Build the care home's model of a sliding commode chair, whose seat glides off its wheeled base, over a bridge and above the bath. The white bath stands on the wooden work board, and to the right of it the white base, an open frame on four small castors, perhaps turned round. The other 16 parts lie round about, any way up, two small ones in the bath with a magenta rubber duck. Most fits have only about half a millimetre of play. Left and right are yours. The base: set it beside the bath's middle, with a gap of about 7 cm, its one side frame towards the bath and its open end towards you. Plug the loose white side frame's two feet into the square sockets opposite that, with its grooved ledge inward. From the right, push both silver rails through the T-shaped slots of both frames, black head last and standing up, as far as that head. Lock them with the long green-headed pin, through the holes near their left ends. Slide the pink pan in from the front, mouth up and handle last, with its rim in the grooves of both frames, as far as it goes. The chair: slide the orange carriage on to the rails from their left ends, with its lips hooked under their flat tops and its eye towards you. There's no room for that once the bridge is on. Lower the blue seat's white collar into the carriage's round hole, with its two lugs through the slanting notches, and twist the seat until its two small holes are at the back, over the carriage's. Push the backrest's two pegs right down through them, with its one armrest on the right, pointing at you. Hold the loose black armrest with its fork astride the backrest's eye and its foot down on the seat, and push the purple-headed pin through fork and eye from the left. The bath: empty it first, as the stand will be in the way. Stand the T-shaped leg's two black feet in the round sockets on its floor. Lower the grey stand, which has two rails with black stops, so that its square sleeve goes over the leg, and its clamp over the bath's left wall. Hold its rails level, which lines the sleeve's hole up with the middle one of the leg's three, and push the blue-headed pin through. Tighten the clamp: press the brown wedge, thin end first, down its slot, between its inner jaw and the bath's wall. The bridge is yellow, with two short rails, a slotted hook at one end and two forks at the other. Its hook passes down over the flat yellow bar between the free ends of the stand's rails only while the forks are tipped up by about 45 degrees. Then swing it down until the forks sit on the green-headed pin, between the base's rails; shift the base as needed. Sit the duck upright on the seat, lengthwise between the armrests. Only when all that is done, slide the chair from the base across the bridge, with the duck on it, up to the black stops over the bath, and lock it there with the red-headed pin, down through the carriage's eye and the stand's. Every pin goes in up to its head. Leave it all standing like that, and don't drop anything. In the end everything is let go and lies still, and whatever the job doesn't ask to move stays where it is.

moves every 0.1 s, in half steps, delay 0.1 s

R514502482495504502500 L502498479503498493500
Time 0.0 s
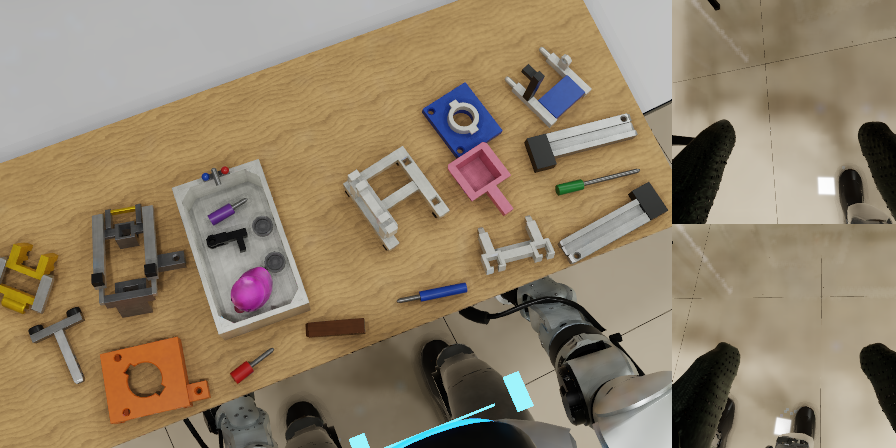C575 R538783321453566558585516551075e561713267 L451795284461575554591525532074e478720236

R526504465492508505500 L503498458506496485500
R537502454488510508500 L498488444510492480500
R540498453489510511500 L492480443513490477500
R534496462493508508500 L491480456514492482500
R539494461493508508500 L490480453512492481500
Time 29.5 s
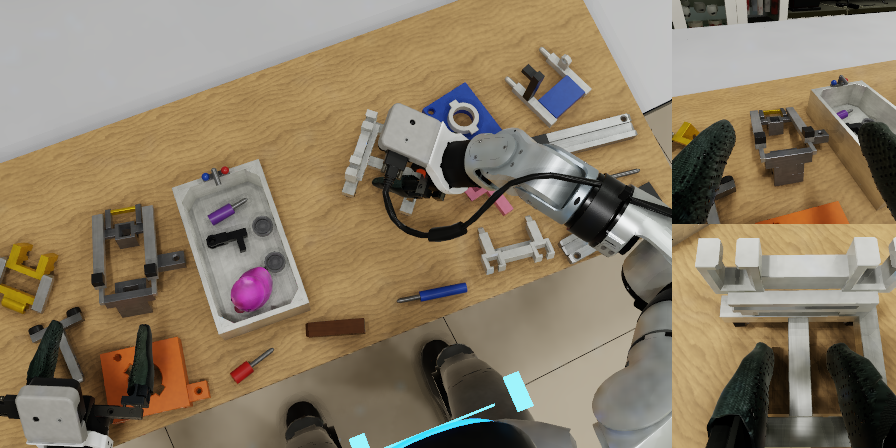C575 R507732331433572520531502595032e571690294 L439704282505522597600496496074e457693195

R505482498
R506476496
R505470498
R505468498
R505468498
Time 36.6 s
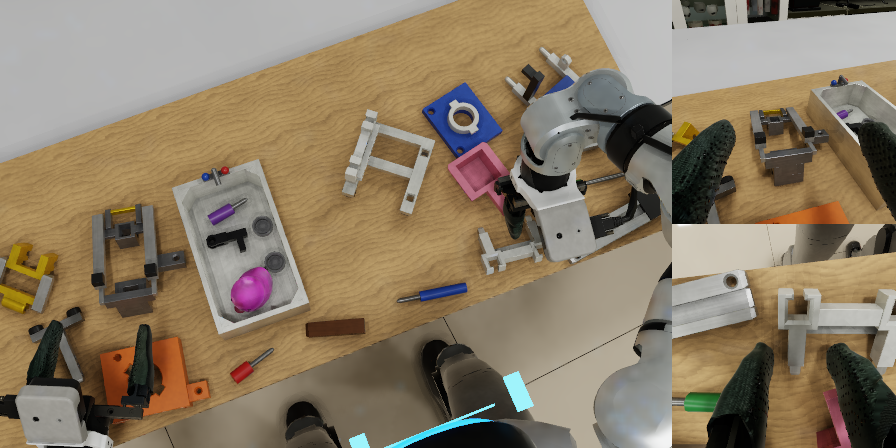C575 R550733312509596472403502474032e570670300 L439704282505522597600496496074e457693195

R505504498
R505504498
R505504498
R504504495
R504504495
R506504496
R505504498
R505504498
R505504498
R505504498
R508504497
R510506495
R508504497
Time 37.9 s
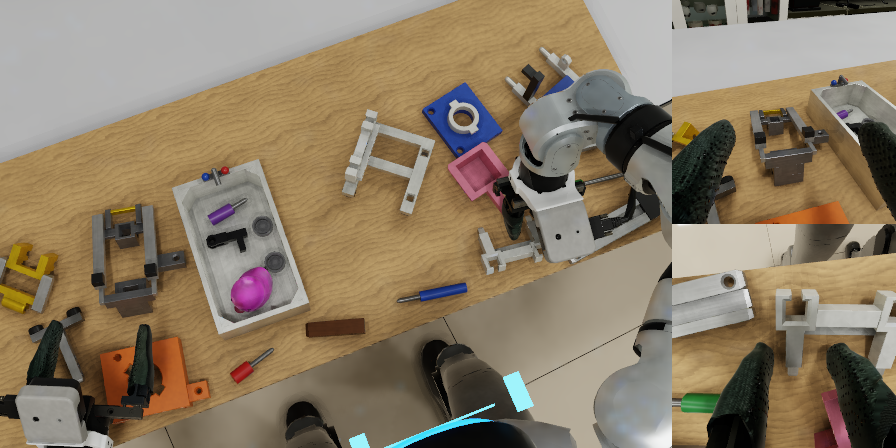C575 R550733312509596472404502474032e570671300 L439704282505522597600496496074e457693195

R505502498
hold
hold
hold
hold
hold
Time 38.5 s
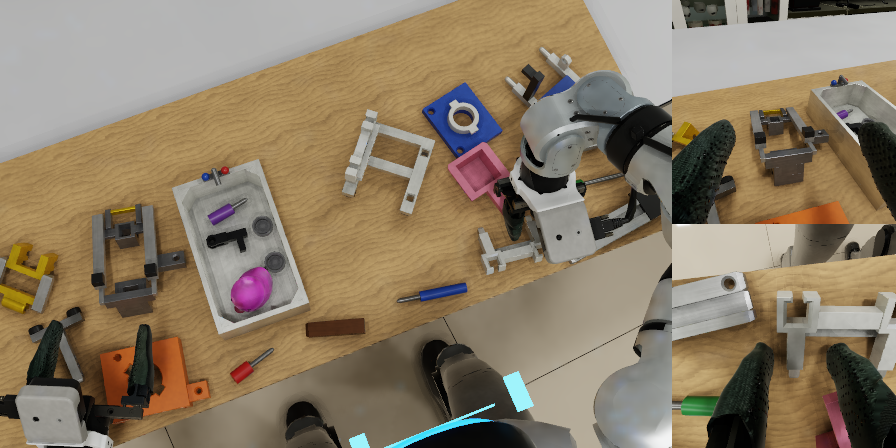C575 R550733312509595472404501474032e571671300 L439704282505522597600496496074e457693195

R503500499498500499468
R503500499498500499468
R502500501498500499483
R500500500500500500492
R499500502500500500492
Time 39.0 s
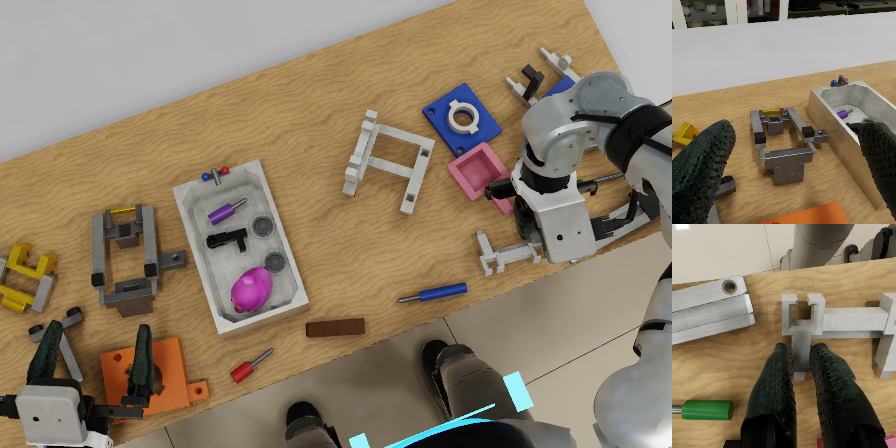C575 R550733311509595470403501474010e570671300 L439704282505522597600496496074e457693195

R497500501500500500492
hold
hold
hold
hold
hold
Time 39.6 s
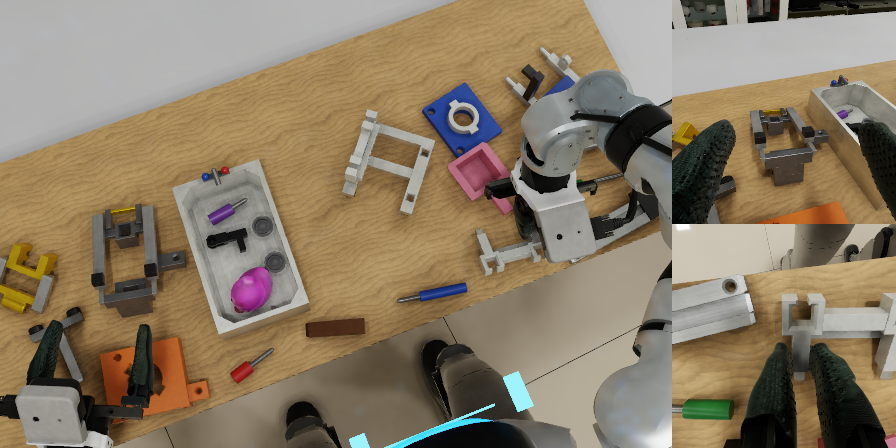C575 R550733312509595470403501474010e570671300 L439704282505522597600496496074e457693195

hold
R492480499 L508490497502506505460
R486462499 L514478492506512513460
R473452498495516507492 L517474494512520524474
R464456494489530511492 L517476500516524530493
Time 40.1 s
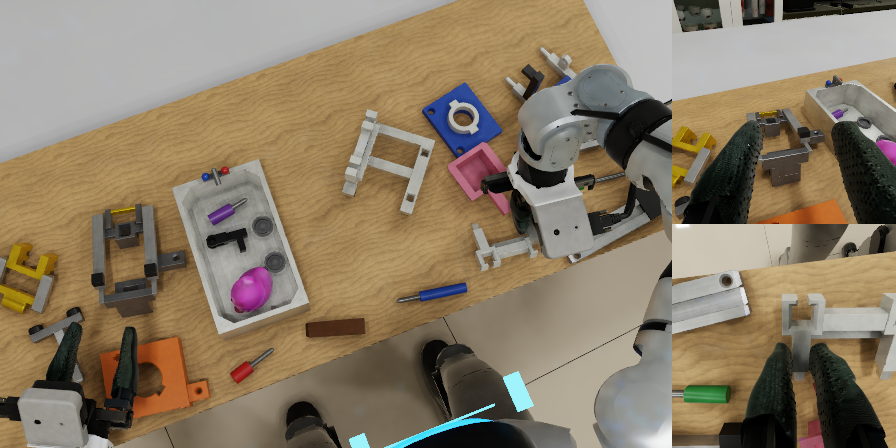C575 R548729312508595471403501475010e570668301 L440702282508521597600500491038e457692195

R453458494486540514492 L516482502517526533500
R445458493485542516492 L518490503516526532500
R436458494487542516492 L522490504517526533500
R429456494487542516492 L521492506517526533500
R424456496488540515492 L523492507516526532500
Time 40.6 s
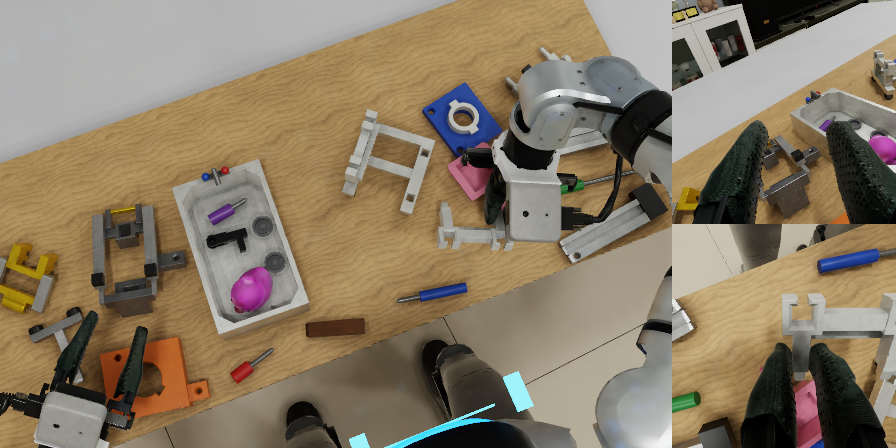C575 R537720311489592463401489504010e570664301 L445697283524512596592527473034e456695197

R422458496486540514492e489474502 L523494507514524531500
R445470498490528509492 L519498505508516523500
R443472497489528511492 L519496505508516523500
R436472494489530513492 L522494509511518528500
R443472497491526512492 L519494507510516523500
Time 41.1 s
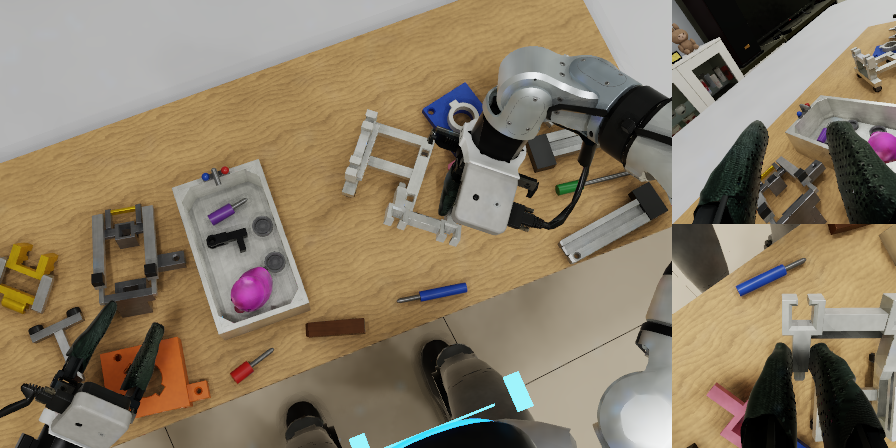C575 R523713311473588461406484529010e568659301 L449695284537509593580548464034e454697201

R439472498491528512492 L520496508508516524500
R430466498492532514492 L522494509509518527500
R441470498493526512492 L518494509508516523500
R439470498493528512492 L520496508510516525500
R429466500490532515492 L524494509510518530500
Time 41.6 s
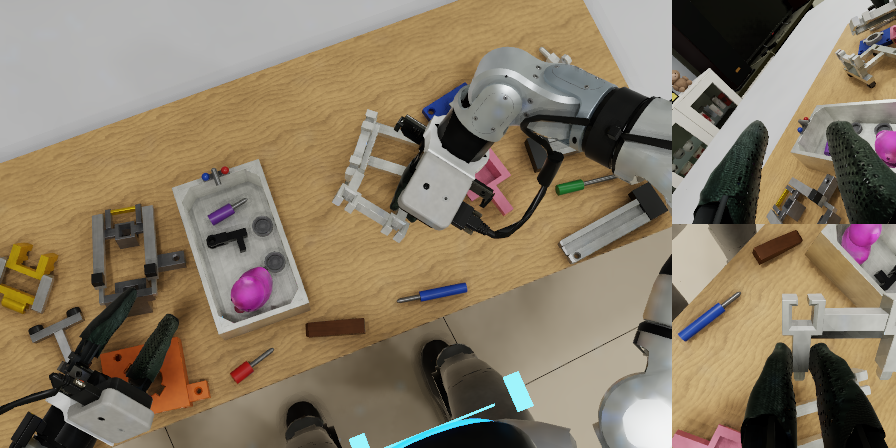C575 R510708310458583463415480549010e566657301 L454693286546509588565565460034e452697205

R444470500493524512492 L520494508508514524500
R445472498493526512492 L520496510508514524500
R438468499492532514492 L524496511510516530500
R432466499489538517492 L529492513511520537500
R434466500488540519492 L531494514511520539500
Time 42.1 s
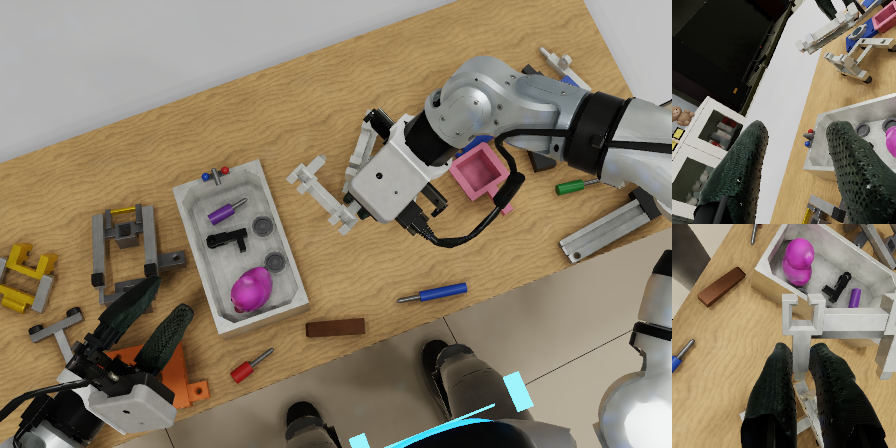C575 R497703310444577469431477568010e563655301 L459691288554513583544580459034e449697210

R444470500488542519492 L531494514510518540500
R451472498488540519492 L528496515512518541500
R464476499489540517492 L531494514512518541500
R473478502491540518492 L531494514512516541500
R485482501493526512492 L529496513509514542500
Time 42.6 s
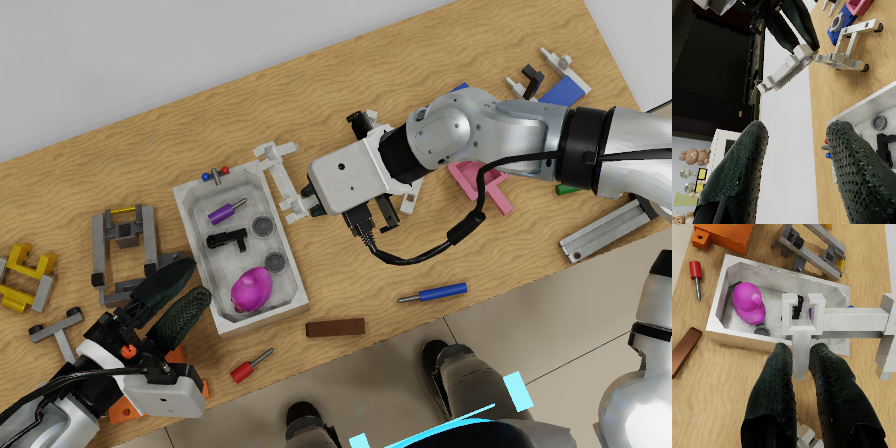C575 R487699310428567483458478588009e562654301 L465689291559523578511593464034e446695216

R492486499497510507492 L528496515511514543500
R496490500 L528494515511514543500
R496490500 L527496515511512543500
R496490500 L525498514509510542500
R496490500 L525498514509510542500
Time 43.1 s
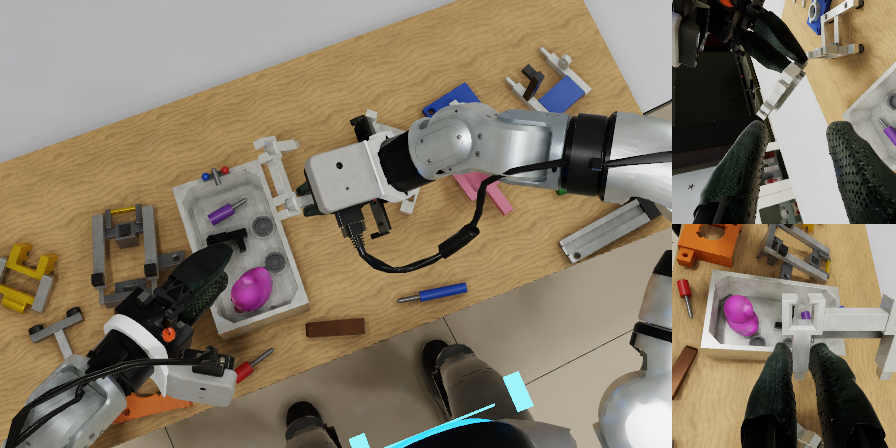C575 R486699310425565487466479592009e563654301 L471687295557535575477593473034e443691222

R496490500 L522498515511508543500
R496490500 L520500514511506543500
R497494501 L516500513511504543500
R497494501e504510501 L516500515510504545500
R497494501 L514502514510502545500
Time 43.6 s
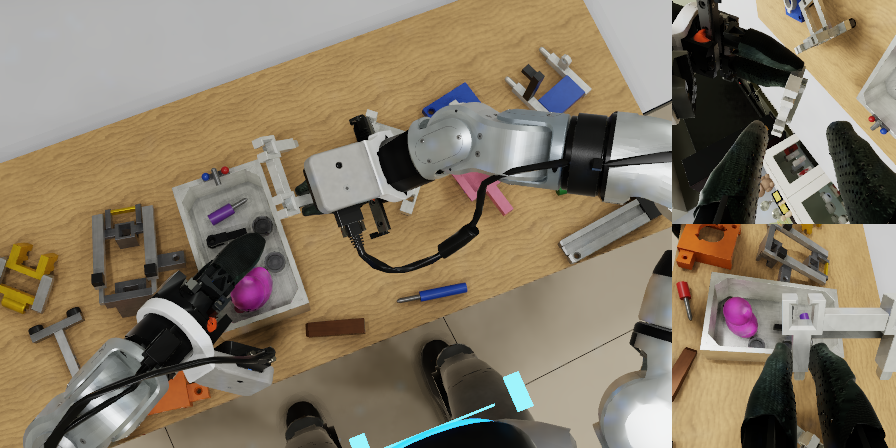C575 R486698310425565487466479592009e563654301 L476686297548545575446583485034e441687227

R497494501 L512502513509500542500
R498494499 L505504508504498527500
R498496499 L505502510504498517500
L506504513502498511500
L509500516504500512500
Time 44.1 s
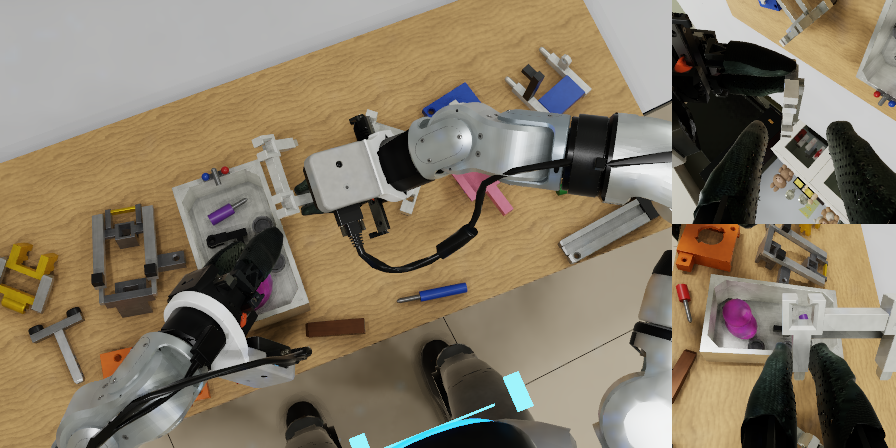C575 R486698310424564487467479592009e563655301 L478686299537551578427568490034e441685231

L511500515504500512500
L508502512503498510500
L503500508
L500500506
L500498504
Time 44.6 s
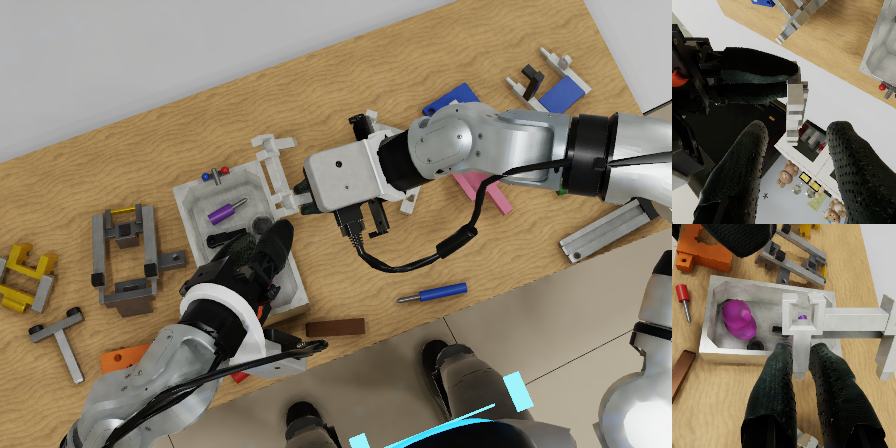C575 R485698310424564488466478592009e563655301 L480686301533553579422562491034e441685235

L500496504
L500496504
L499496504
L499496504
L500496504
L499496504
L499496504
L499496504
L499496504
L499496504
L502502511
L505508519
L510514523499498497500
L507518526
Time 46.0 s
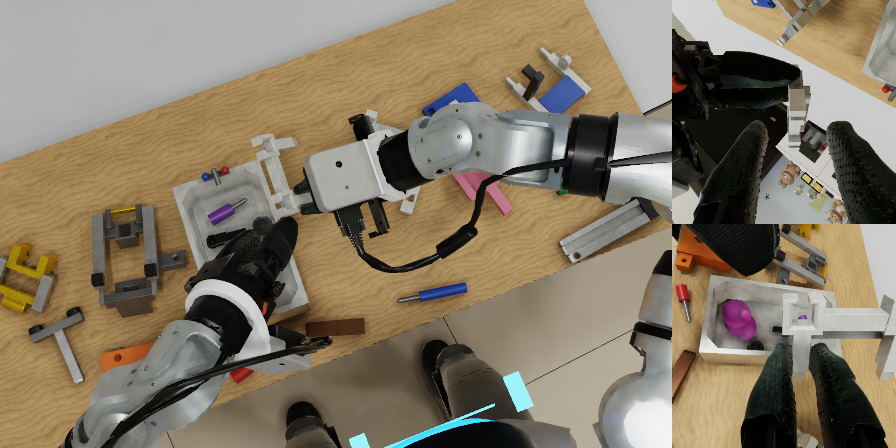C575 R485698310424564487466478592010e563655301 L481688302533552578422562491034e441686236

L506514524
L504512523
L504508519
L504506519
L502502516
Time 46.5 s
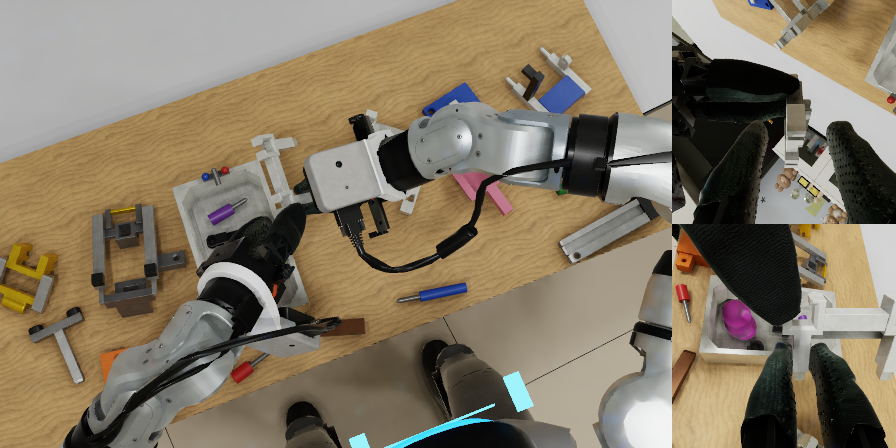C575 R485698310424564487466478592010e563655301 L483691306533553578423563490034e443688240

L503502514
L504502512
L504502512
L503500514
L503498510
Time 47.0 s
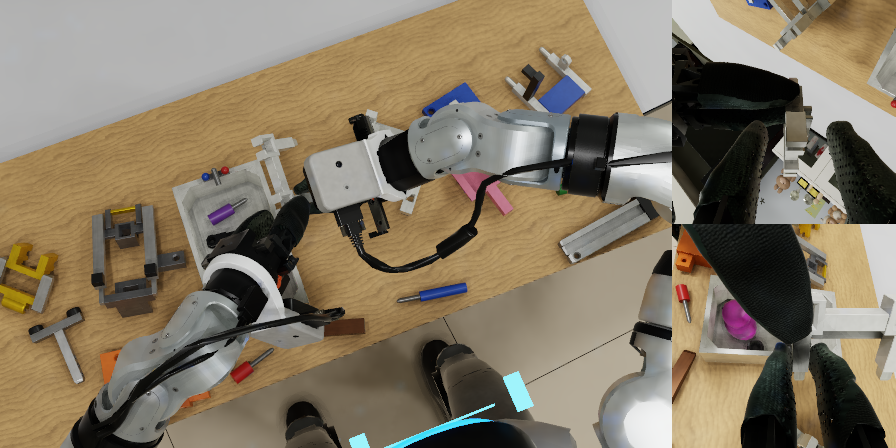C575 R485698310424564487466478592010e563655301 L483692308533553578423563490034e444689241

L502496507
L502496505
L502496505
L500496504
L500494504
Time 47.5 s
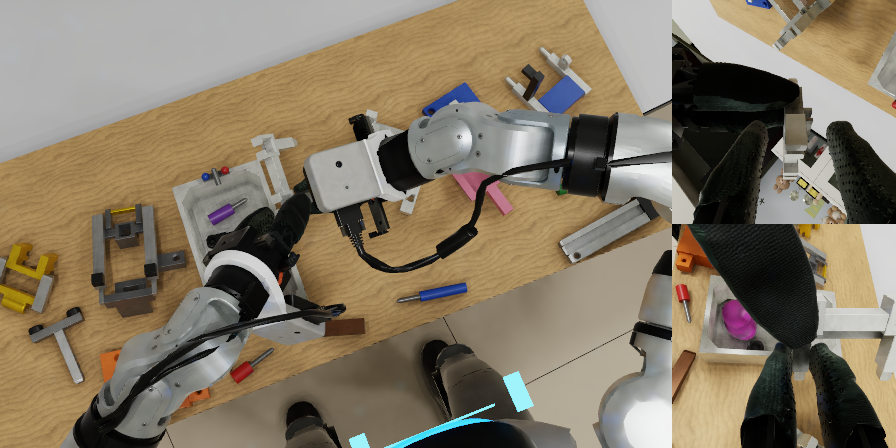C575 R485698310424564487466478592010e563655301 L483693309533553578423563489034e444689242

L501494503
L501494503
L501494503
L500496504
L500496504
L500496504
L500496504
L502494505
L502492505
L500494504
L499498502
hold
L501496503
L499496502
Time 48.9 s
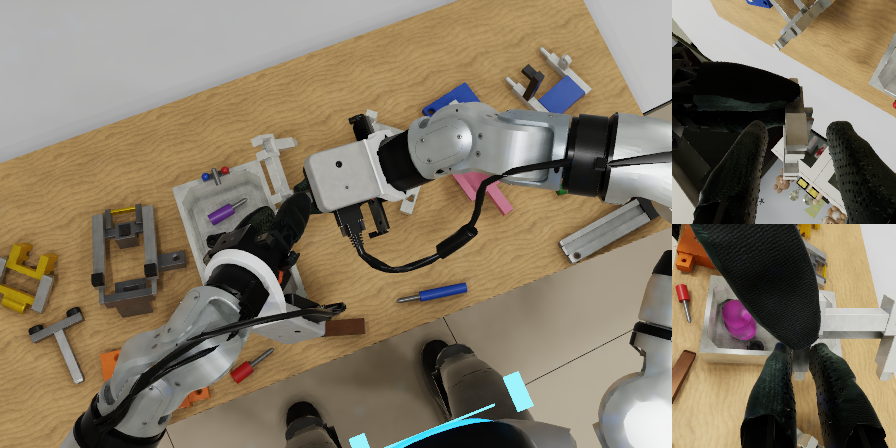C575 R485698310424564487466478592010e563655301 L483693309533553578423563489034e444689242

L499496504
L499494504
L499494504
L501494503
L499494502
L499494504
L499494504
L499494504
L499494504
L499494504
L501496503
L501498503502500501465
L502498501500500500465
L502498501500500500480
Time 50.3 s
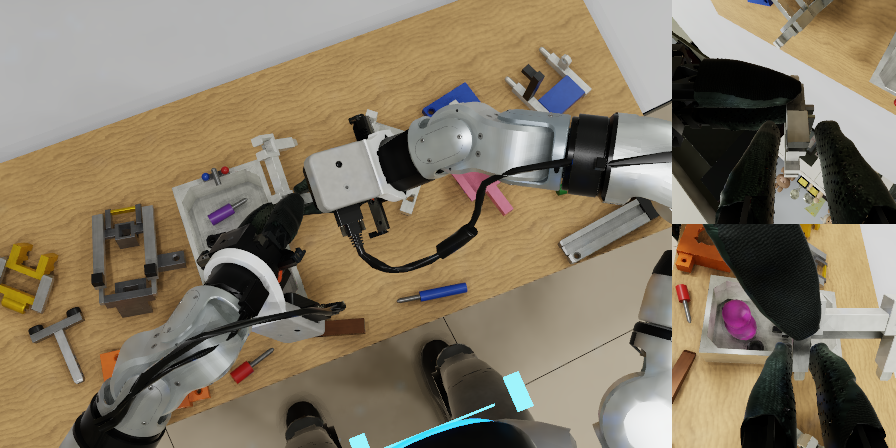C575 R485698310424564487466478592010e563655301 L483692309532553579423563490016e444689242

L500500500500500500489
L500500500500500500489
L500500500500500500489
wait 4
R500500500500500500516
R500500500500500500516
R500500500500500500512
hold
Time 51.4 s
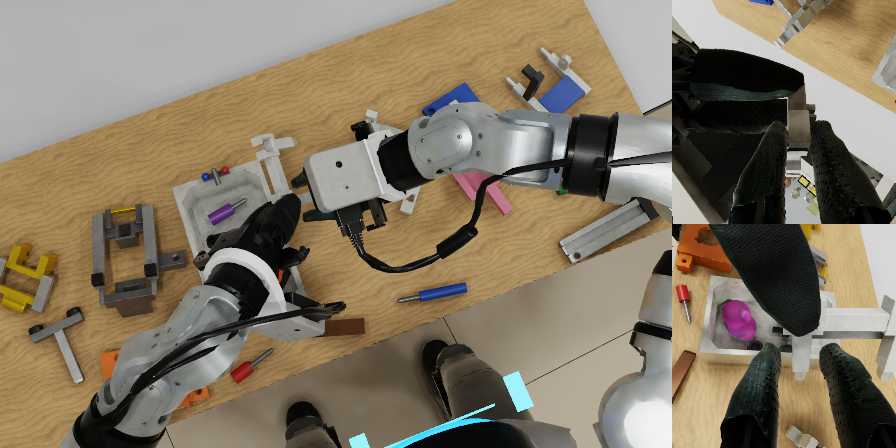C575 R485697310424564487466478592024e563655301 L483692310532552579423563490011e444689242

hold
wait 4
R512490502
R525480503
R533472502
R532470500
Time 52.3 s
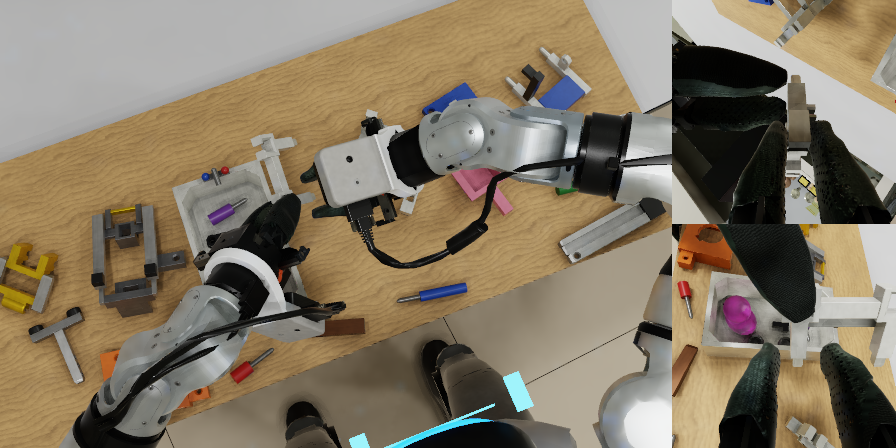C575 R488696310424564488467478592024e566654300 L483692310532552579423563490011e444689243

R535468505499502497500 L514508501496506509490
R539466509496504494500 L527516502493514519490
R525468508486512499500 L542526503492520527490
R509474505474518505500 L546536503488522530490
R493478506470524512500 L551540507488524532490
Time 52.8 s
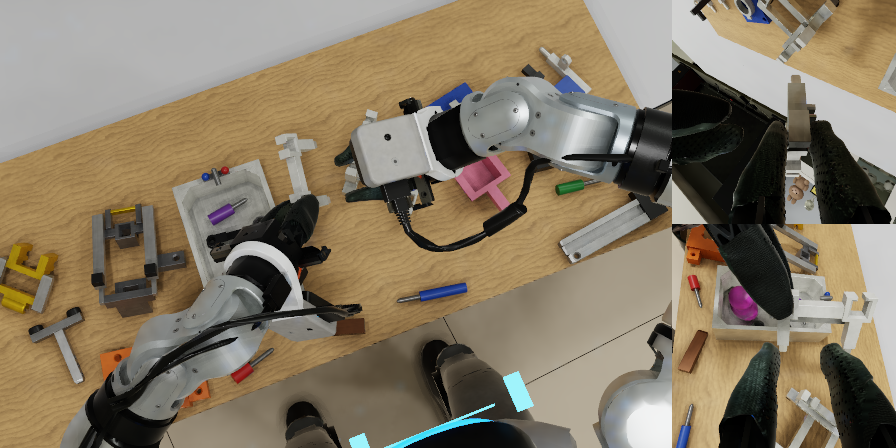C575 R496689312425565489471482594024e572651297 L489694310533558574416554495011e446688248

R489478511468526516500 L554542510487524534490
R490480513467530517500 L557544514487524534490
R492482516467532517500 L558544516489524534490
R495482517467534517500 L554544521489522534490
R499484519470534516500 L551544524488522536490
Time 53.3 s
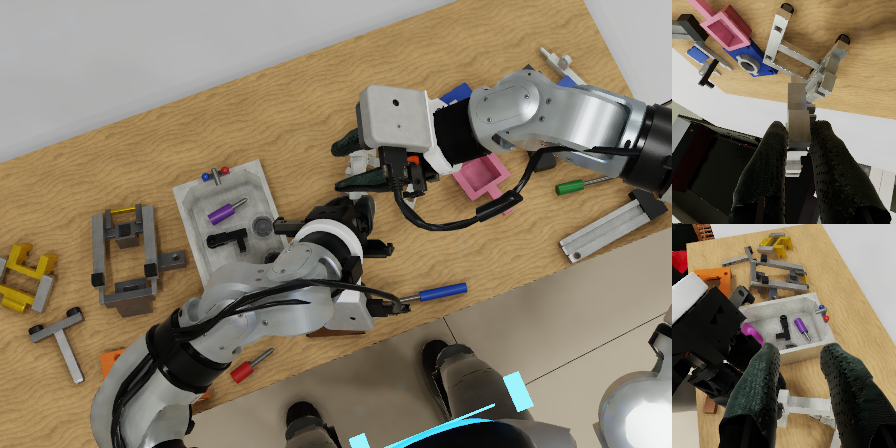C575 R494685314416554491491503600024e573652297 L502702313531571563406533510011e454684261

R506484524471534514500 L547542527488522536490e555460552
R508486523471534514500 L543540527489522534490e560456545
R516488525473536513500e522518493 L537538527489522534490
R521490528474538511500e524524492 L530536527489522534490
R526486532477538510500 L520534525491518529490
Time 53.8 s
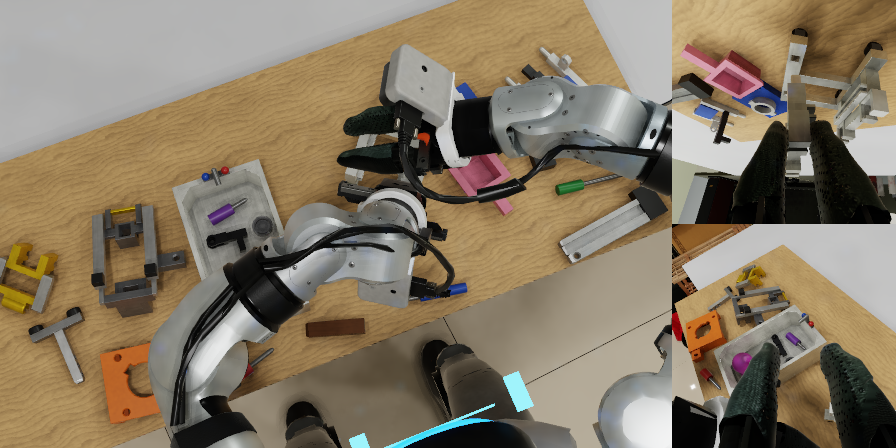C575 R496683320411545505518523596024e576655296 L514710318522583551404510526011e467677272

R530482533480536512500 L514536525492512520490
R544480541484538509500 L504524517496506511490
R555466552490540509500 L498508510500502506490
R568472552496540505500 L497498503
R576476553499536502500 L501496503
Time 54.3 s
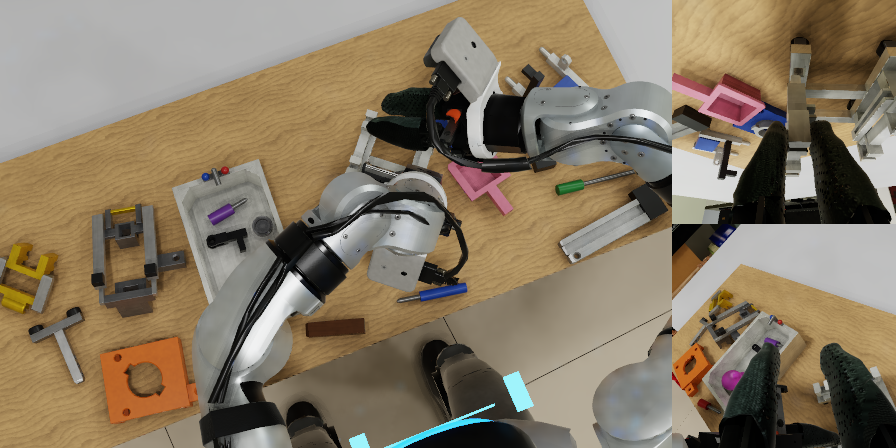C575 R504685328413544524543540581024e580672295 L517716321516587546405501532011e476674275

R569488542498530499500 L502496501
R569500538499526497500e511520487 L501494503
R573508533500524496500 L502494501
R581512536501524492500 L501494503
R550506521502514494500 L502496501
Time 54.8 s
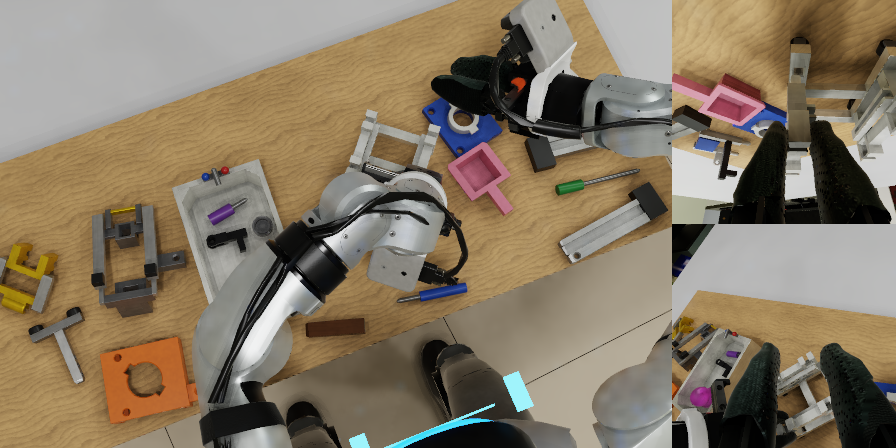C575 R521684338422545543561541568024e583679292 L517716321516587546405501533011e476674275

R550508520502512494500 L501496503
R560516521504514491500e515510484 L502496501
R578522526504518489500e519510478 L501496503
R552514516505512493500 L502496501
R554514515506512490500 L502496501
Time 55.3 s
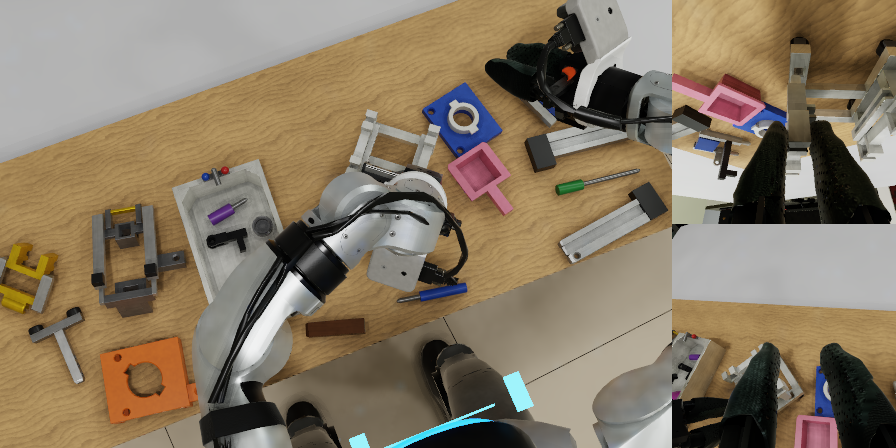C575 R534688343430548552570536561024e587680288 L517716321516587546405501533011e476674275

R563518514509512488500 L502494501
R578524515510514485500 L501496503
R551510511511510489500 L502496501
R550506509513510488500 L501496503
R559514504515510484500 L502496501
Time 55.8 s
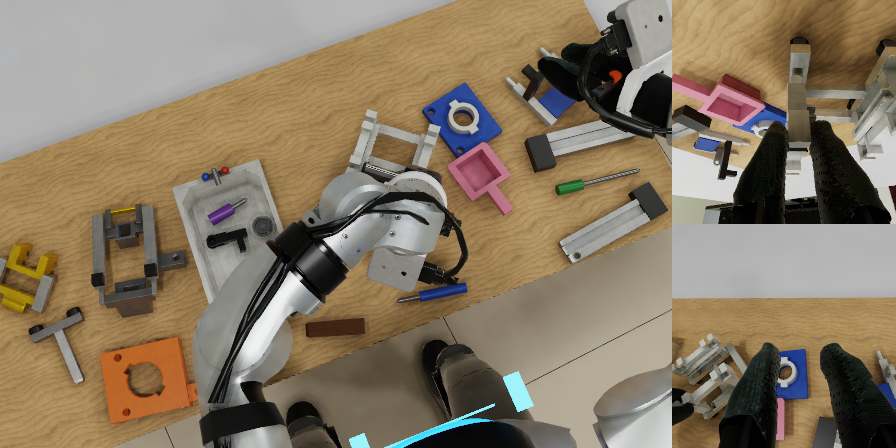C575 R547692346439550561578529555024e591680282 L517716321516587546405501533011e476674275

R574522503517514479500 L501496503
R547506506517508485500 L502496501
R540500503517506485500 L502496501
R538506496514508486500 L502496501
R542510493513508484500 L502496501
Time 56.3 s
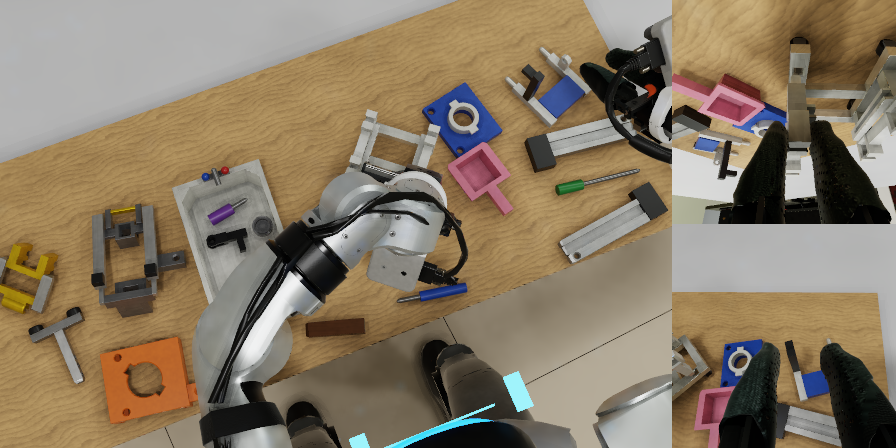C575 R560696346450551570585516550024e595682275 L517716321516587546405501533011e476674275

R533504493514506486500 L502496501
R525500497511504489500 L502496501
R519504496507502492500 L502496501
R514504497507502494500 L502496501
R513508494507500494500 L502496501
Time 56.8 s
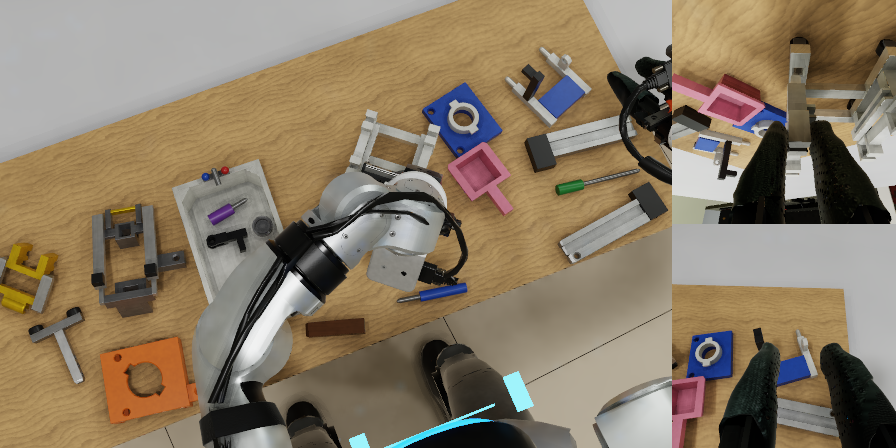C575 R567698345457549576588506546024e597683270 L517716321516587546406501533011e476674275

R513508494507500494500 L501496503
R512508496505500493500
R512508496505500493500
R506506496502498494500
R501504496
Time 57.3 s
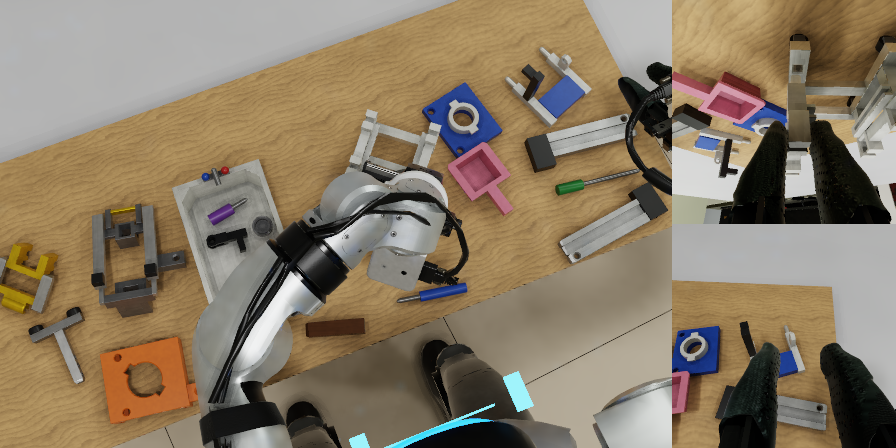C575 R570700345459548578589502545024e598684267 L517716321516587546406500533011e476674275

hold
hold
hold
hold
hold
hold
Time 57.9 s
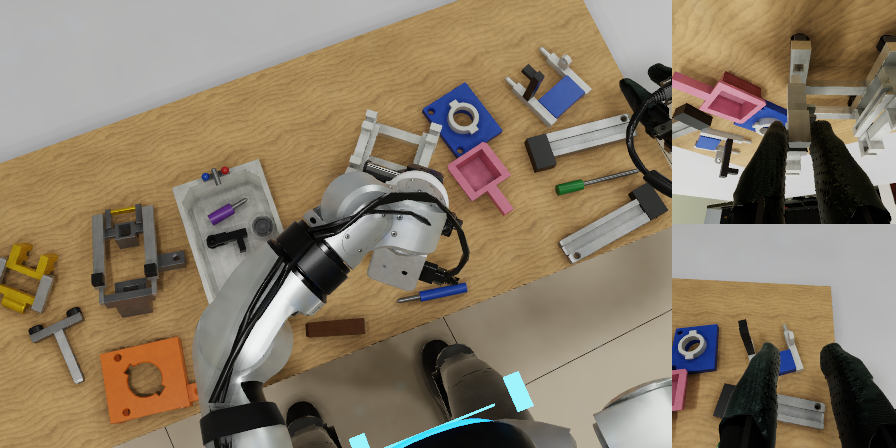C575 R570700345459548578589502546024e598684267 L517716321516587546406500533011e476674275

hold
hold
L497504503502498501490
L494506504504498501490
L496510505
L497512501
